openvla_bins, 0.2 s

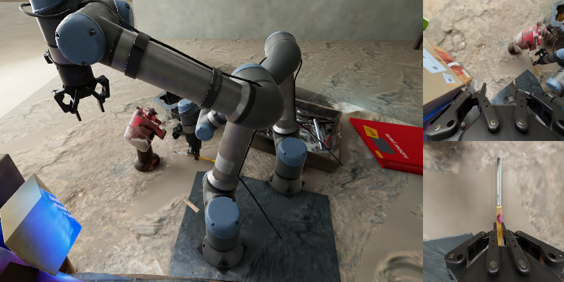R -74 83 1295, 13 81 58, 34 -58 74, 13. L -349 -81 718, -8 69 72, 76 -43 49, 61. Camera 892, -1 -79 -62

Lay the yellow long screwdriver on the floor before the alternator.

128 129 129 128 128 128 13 128 128 128 128 128 128 179
